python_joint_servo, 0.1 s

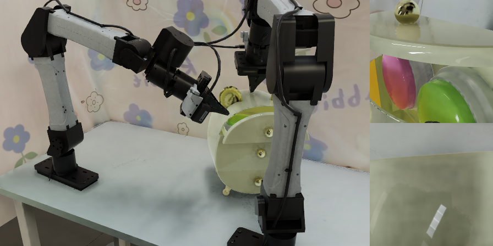R joints 34 87 98 -78 0 0, 274 -124 269, 31 22 -92, 56 -83 0, 0. L joints -80 84 68 -16 -17 76, 129 -115 248, 44 -73 -52, -31 42 -85, 0. Camera -587 -455 549, 78 49 -39, 53 -85 0
right.servo_j([0.593, 1.527, 1.712, -1.362, -0.005, 0.004])
right.gripper.move(0.000)
left.servo_j([-1.388, 1.468, 1.179, -0.284, -0.303, 1.328])
left.gripper.move(0.000)

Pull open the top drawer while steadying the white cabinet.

right.servo_j([0.586, 1.479, 1.650, -1.323, 0.002, 0.003])
left.servo_j([-1.373, 1.534, 1.213, -0.246, -0.289, 1.339])
